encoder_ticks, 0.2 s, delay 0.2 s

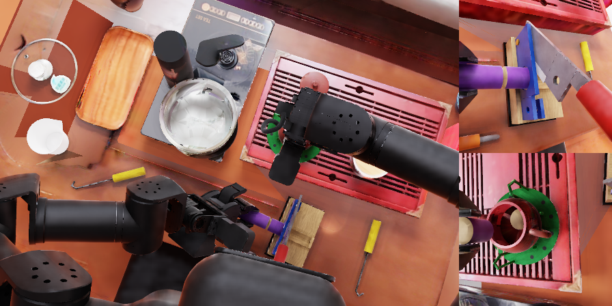R joints -66 -30 100 -97 39 -3 69, 432 -59 165, 25 -3 -97, 16 99 1, 29. L joints -19 48 -85 -118 -8 30 -18, 210 4 58, 13 -62 -77, -93 19 -31, 29. Camera 156 37 1252, 15 3 -99, 21 -98 0
1294,1705,3182,948,2491,2008,2837,29,1829,2595,1080,704,1953,2386,1842,29

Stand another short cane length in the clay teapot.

1314,1716,3199,979,2503,2008,2814,18,1829,2595,1080,704,1953,2386,1842,0
